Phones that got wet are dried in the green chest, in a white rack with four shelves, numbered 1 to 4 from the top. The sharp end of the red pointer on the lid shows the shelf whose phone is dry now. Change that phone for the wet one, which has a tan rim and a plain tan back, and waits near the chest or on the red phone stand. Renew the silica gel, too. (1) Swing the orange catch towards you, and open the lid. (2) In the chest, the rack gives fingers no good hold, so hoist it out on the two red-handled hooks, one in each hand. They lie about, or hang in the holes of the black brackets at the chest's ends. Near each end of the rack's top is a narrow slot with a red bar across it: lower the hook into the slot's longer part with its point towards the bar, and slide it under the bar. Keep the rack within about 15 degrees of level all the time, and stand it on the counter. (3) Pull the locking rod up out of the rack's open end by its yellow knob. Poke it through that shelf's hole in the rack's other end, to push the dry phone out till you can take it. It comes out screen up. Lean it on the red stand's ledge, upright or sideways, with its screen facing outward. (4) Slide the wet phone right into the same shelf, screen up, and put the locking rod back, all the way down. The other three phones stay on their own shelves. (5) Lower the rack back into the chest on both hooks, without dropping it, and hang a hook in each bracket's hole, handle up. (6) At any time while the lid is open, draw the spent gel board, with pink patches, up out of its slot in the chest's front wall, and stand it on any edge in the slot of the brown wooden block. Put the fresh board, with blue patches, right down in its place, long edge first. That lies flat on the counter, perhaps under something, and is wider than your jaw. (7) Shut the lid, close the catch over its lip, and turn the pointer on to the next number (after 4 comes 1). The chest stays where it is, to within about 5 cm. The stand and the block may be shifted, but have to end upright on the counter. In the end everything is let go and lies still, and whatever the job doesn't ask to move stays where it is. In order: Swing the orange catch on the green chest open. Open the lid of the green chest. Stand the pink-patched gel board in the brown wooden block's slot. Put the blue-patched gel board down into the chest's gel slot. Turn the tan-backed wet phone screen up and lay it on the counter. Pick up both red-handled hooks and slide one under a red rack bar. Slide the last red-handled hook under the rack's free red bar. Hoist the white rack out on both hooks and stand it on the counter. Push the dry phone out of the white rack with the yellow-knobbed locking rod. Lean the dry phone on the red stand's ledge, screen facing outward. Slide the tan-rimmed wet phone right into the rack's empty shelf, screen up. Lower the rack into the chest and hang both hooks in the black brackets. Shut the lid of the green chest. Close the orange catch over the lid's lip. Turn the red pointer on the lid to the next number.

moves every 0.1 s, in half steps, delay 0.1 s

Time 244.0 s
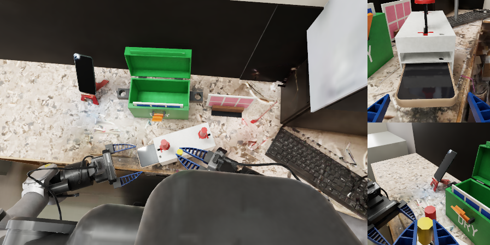C575 R498666272415522547550510586016e616627211 L462711272595513527528499404088e402644221

L494502503500498498460
L496500503500500500460
L498500500500500500460
L511498505500500500460
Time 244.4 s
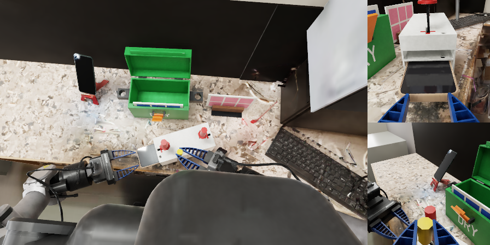C575 R498666272415522547550510586016e616627211 L461711273595512528529499404035e404646223

L521500507500500500473
L525500507500500500493
L527502505
L529500504
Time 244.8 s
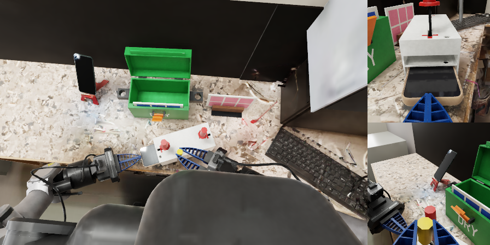C575 R498666272415522547550510586016e616627211 L465711275595511528529499404000e404646223

L527500503
L527500503
L529502504
L529502504
